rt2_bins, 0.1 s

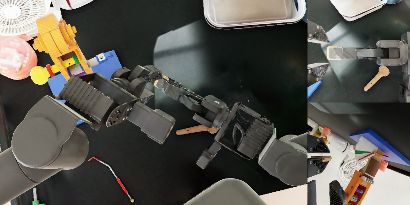R 354 -106 121, 87 47 -17, -9 49 87, 10. L 352 -78 168, 10 -50 -86, -48 73 -48, 41. Camera 190 1 928, 16 -8 -98, -46 -89 0

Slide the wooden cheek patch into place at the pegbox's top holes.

0 129 131 133 120 124 125 255 129 134 135 125 129 132 155
